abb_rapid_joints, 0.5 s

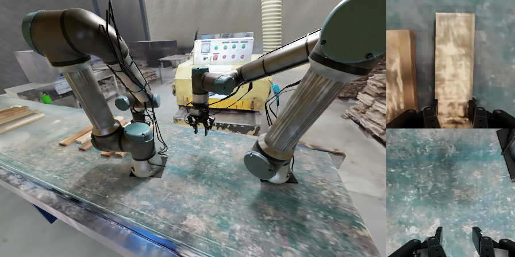R joints 138 -106 132 -116 -90 65, 123 34 135, 0 0 -100, 29 96 0, 50. L joints 89 -98 149 -140 -90 -166, 288 436 17, -1 0 -100, -25 -97 0, 49. Camera -564 -2 571, 85 9 -51, 9 -100 -4
T_ROB_R: MoveAbsJ [137.9,-105.8,131.9,-115.8,-89.9,65.3], vmax, fine, tool0;
T_ROB_R: g_MoveTo 49.7;
T_ROB_L: MoveAbsJ [88.9,-98.4,148.9,-140.3,-89.7,-166.2], vmax, fine, tool0;
T_ROB_L: g_MoveTo 48.7;

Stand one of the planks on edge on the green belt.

T_ROB_R: g_MoveTo 49.6;
T_ROB_L: MoveAbsJ [88.6,-104.2,143.7,-128.3,-92.7,-166.0], vmax, fine, tool0;
T_ROB_L: g_MoveTo 8.2;
